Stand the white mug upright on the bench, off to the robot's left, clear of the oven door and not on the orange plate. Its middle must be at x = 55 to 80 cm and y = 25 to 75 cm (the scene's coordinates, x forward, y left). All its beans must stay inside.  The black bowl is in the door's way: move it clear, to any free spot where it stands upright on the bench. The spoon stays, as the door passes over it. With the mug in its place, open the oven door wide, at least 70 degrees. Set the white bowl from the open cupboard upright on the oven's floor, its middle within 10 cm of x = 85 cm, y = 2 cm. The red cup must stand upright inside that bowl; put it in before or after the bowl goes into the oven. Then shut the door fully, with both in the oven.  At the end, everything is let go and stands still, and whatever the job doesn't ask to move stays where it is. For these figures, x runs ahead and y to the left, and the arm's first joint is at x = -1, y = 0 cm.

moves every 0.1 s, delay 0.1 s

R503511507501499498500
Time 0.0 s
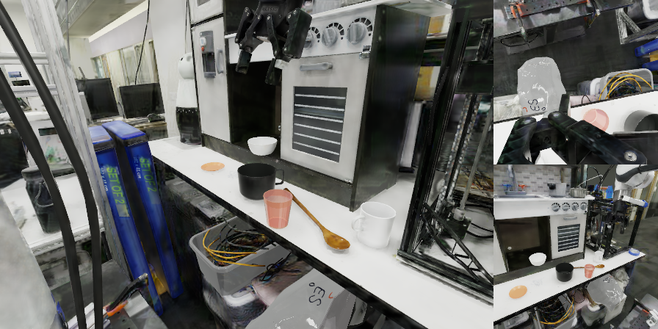C520 R504502361467594502448480583088e429433291

R506522514501498495500
R513550531503495489500
R517574544504493484500
R519591548504491481500
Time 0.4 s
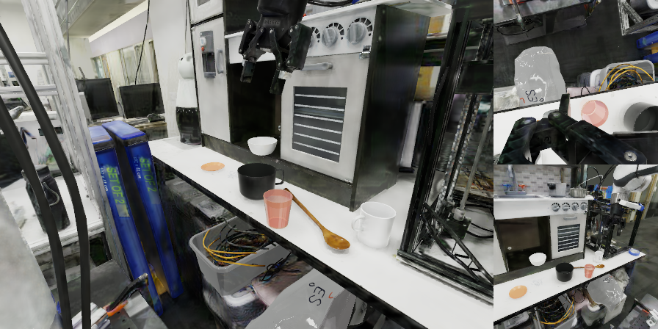C520 R507509367473596505446481582088e430433292

R518598546503489480500
R517595540503489481500
R517590536503490482500
R516581530503491483500
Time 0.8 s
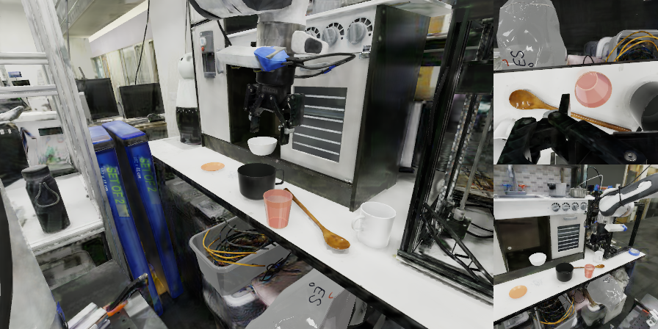C520 R512537382491599507437489577088e435433300

R515574525503491484500
R512561517502492487500
R509550511502494489500
R506532505501495492500
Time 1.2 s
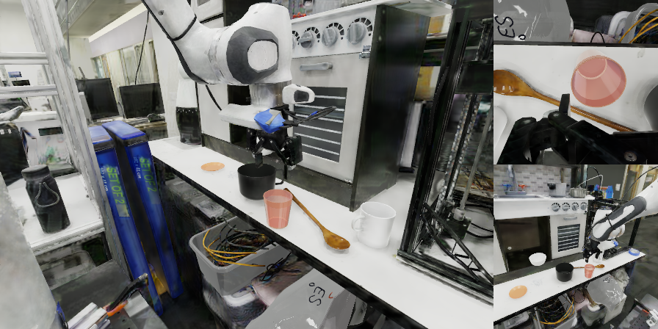C520 R516560389505599510430496572088e442435309

R504519502501497494500
R502507501501498496500
hold
R500498501
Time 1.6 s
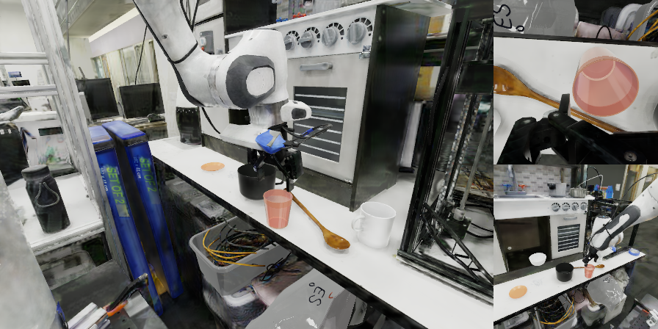C520 R518567390509599511428499570088e445436314

R499498500
R499498500
R498498500
R498498499
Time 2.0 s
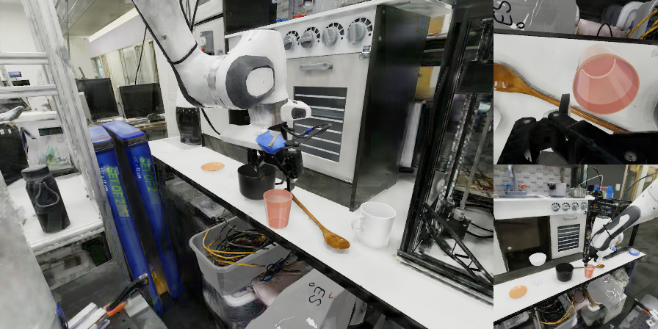C520 R518567390511599511428500569088e445436314

R498498499
R499498499
R499498499
R499498499
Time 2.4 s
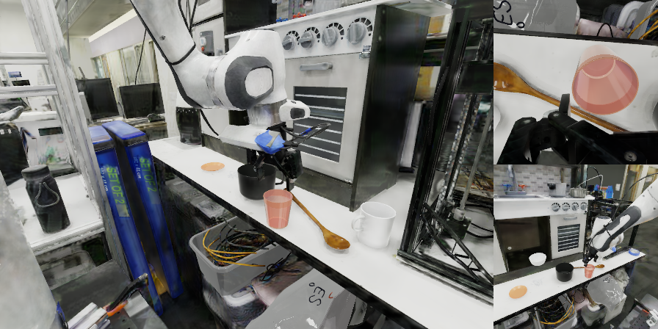C520 R518567390511599511427500569088e445436313

hold
hold
hold
hold
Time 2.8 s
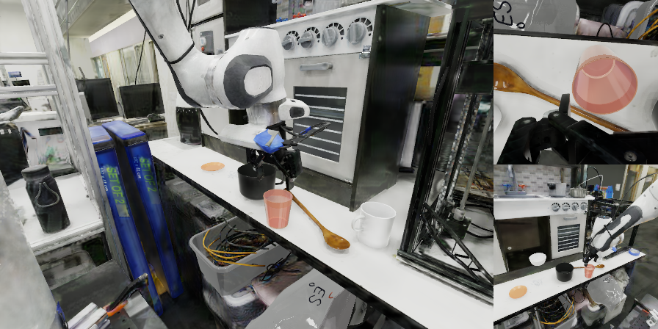C520 R517566390511599512428500569088e445436313

hold
R504515498
R508530496
R509539497
R511545499
R511536501
R511526502
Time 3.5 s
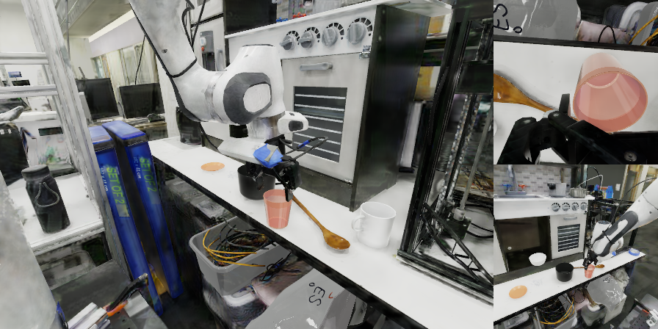C520 R517575389512599511428501569088e447437317

R511515502
R511507503
R511503503501500501460
R511503503501500501460
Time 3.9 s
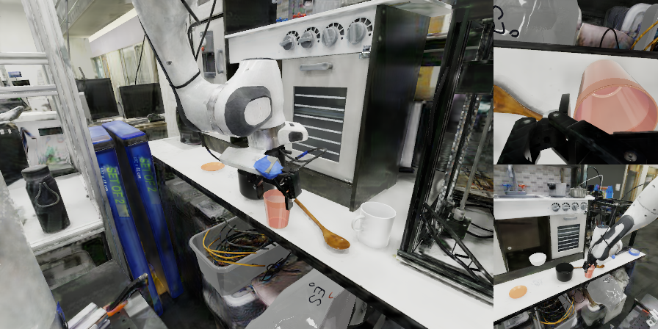C520 R517579389512599511428501569086e450439320

R511503503500500501460
R509503502500499501460
R506504502500499501460
R503504501500499501460
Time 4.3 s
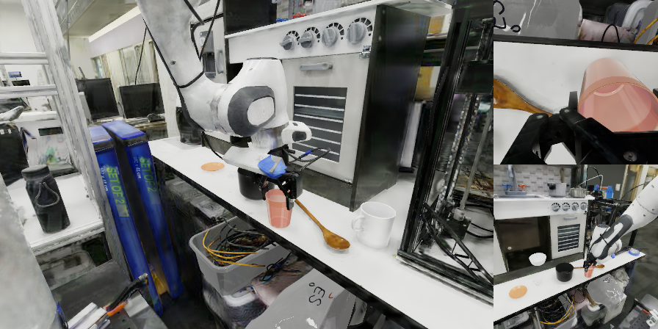C520 R520579390512599512428500569074e451439320

R500504500
R498504499
R497504498
R497503498
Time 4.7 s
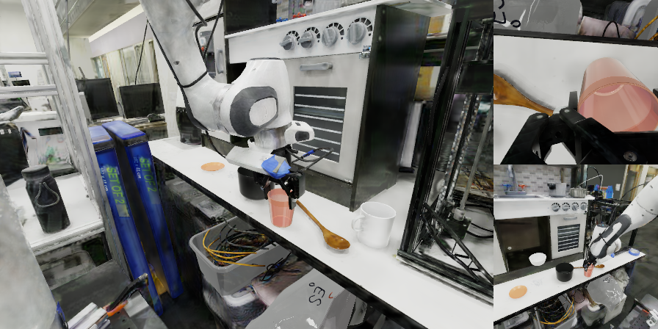C520 R521579390512599512427500569074e451440321

R496494497
R495485496
R493473495
R492462494
R493461495
R495464496
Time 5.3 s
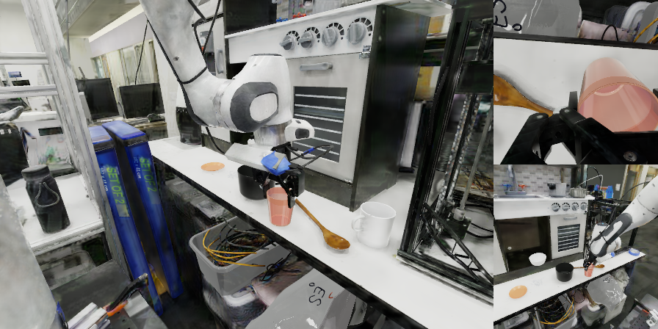C520 R520576390510599511427500569074e450439319

R496472496
R496480496
R496485495
R496487495
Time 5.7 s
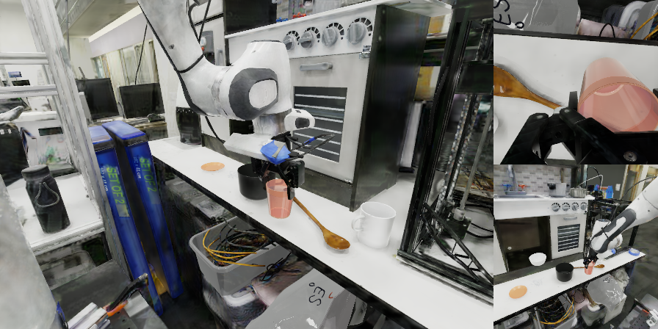C520 R520572390510599512427499569074e448437316

R496487496
R496487496
R496488496
R496490496
R497494496
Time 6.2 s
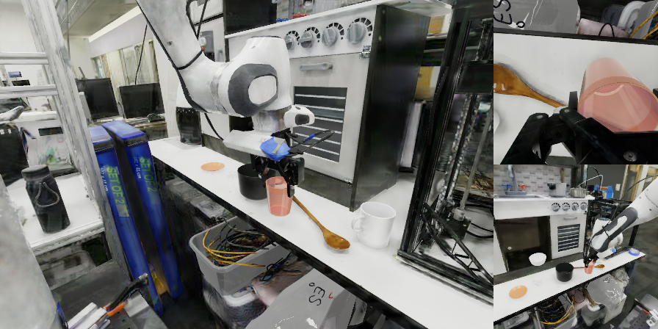C520 R519569390510599512427499568074e447437315

R498498497
R499501498
R500502500
R501502501
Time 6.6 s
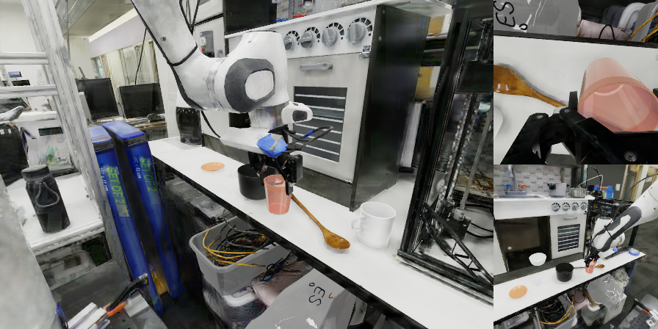C520 R518568388511599512427500568074e445436313

R502502502
R502502502
R502502502
R502502502
R502502502
R502502502
R496493509500498500490
R491484516500496500490
R476465535500490500490
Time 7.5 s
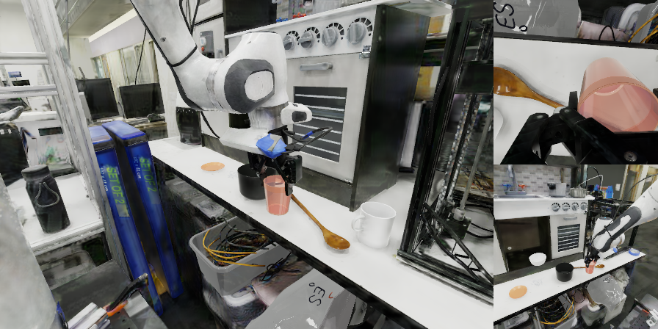C520 R518568389511599512427500568074e444436313

R461448551500486500490
R448441566500482500490
R442441574500480500490
R442458576499480500490
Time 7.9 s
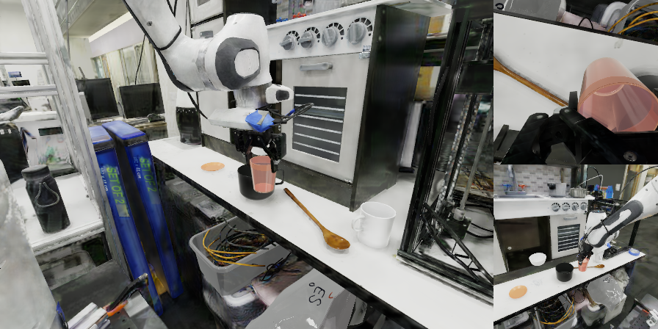C520 R508556404510599514418500558074e441435313

R446474575499481501490
R451494576498482501490
R455509578498482501490
R460522577498483501490
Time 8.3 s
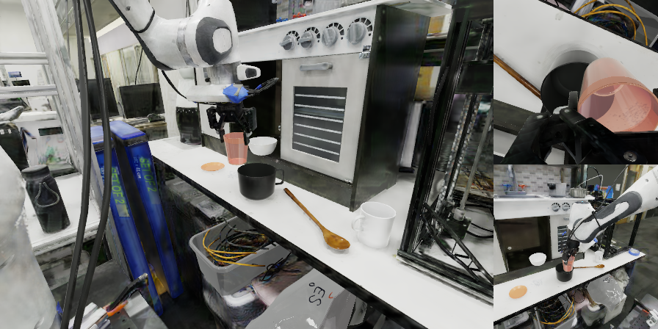C520 R490547426508598516409500541074e439436317

R463530575498484501490
R472541567498484501490
R480550560499484501490
R493557545500485501490
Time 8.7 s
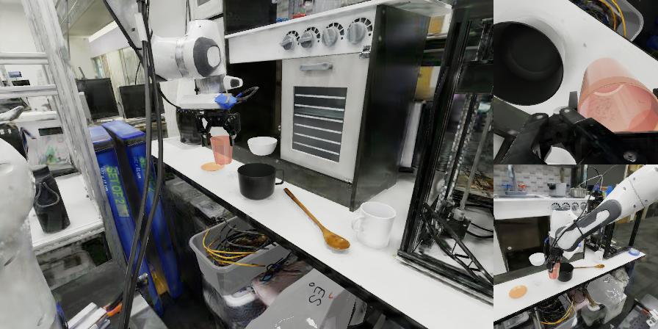C520 R478555444505599515403501526074e443442331

R503561533501485501490
R508551521501488501490
R510539514502490501490
R509523511502493501490
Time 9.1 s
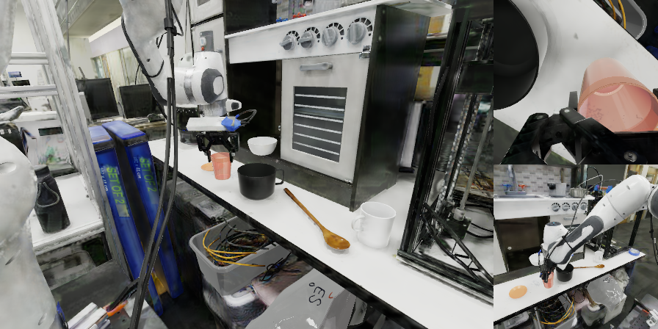C520 R477572451503599513401501515074e448450343

R507512510503495500490
R504507509503496500490
R502506509503497500490
R501505508502497501490
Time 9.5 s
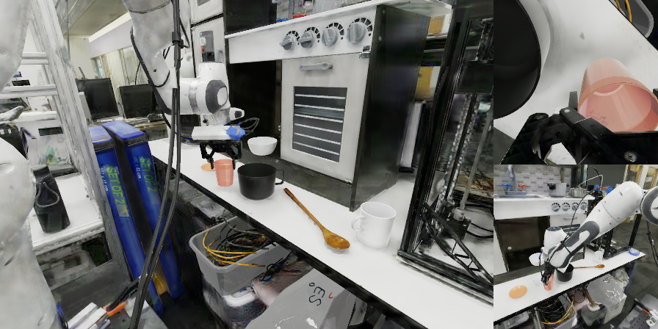C520 R479578452502599514401501513074e450453346

R501504507502497501490
R501503507502497501490
R501503507502497501490
R501503507502497501490
R501503507502497501490
R501503507502497501490
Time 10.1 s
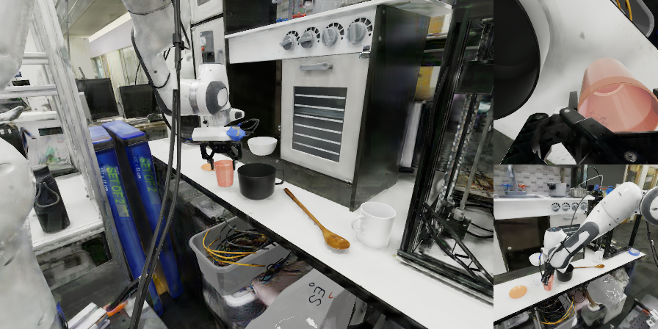C520 R479578452502599514401501512074e450453346

R501503506
R500502504
R499502502
R498502501
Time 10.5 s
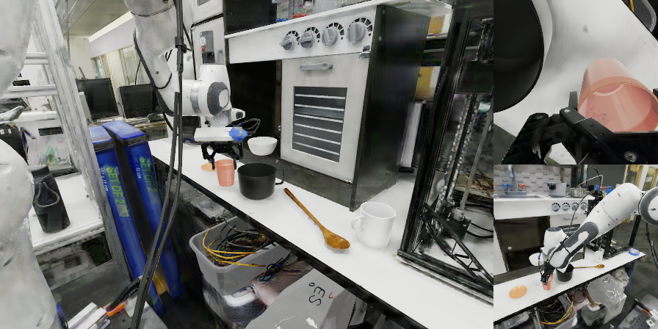C520 R479578454502599515400501510074e451454346

R497502500
R497502500
R497502499
R497502499
R497502499
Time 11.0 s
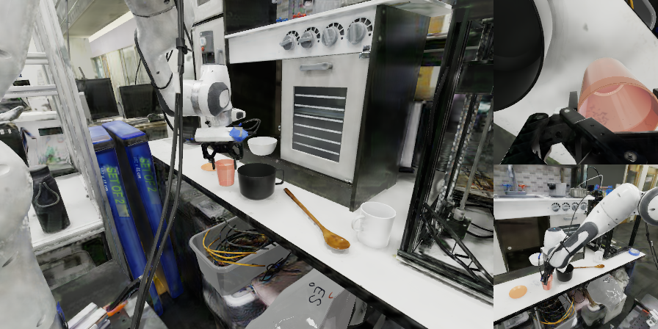C520 R480579454502599516400500510074e451454346

R498502499
R498502499
R498502499
R498502499499500500514
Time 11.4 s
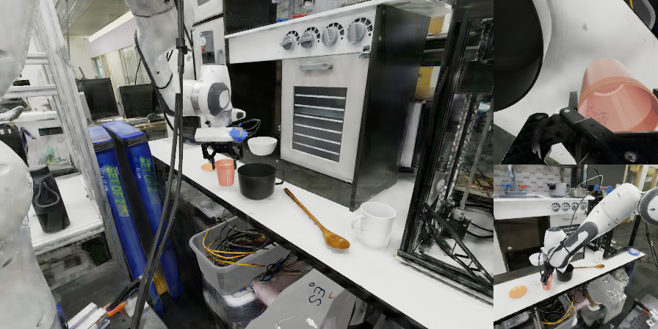C520 R479579454501599516401500510074e451454347

R498502499499500500514
R498502499500500500515
R500500499500500499508
R503493501
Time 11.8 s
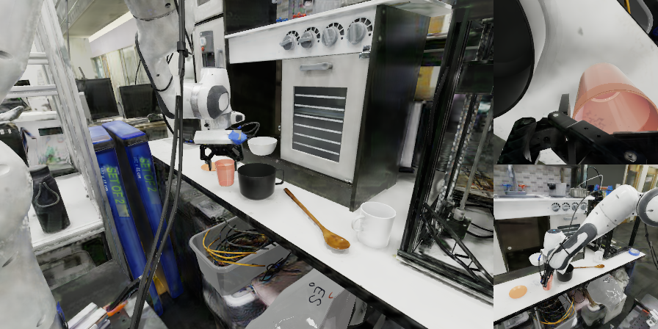C520 R478581453500599515400499510088e451455347

R505488502
R505488501
R504490500
R503493498
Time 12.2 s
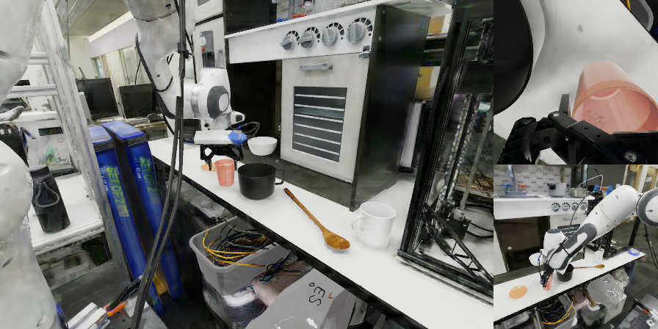C520 R478580454501599516400499510088e451455347

R502497497
R501500496
R500488492
R500475490499501500500
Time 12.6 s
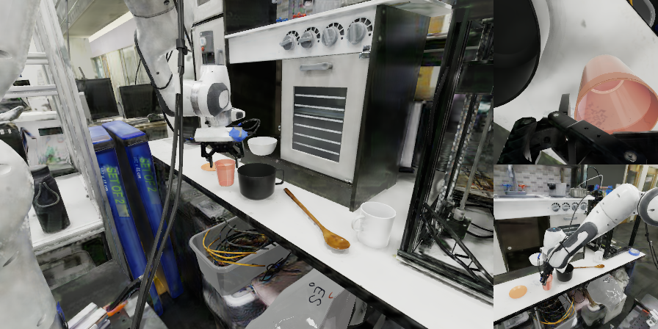C520 R479578455502599517400500510088e451454346

R511461479499506500500
R520452467499512499500
R538461452500521499500
R549474441500528499500
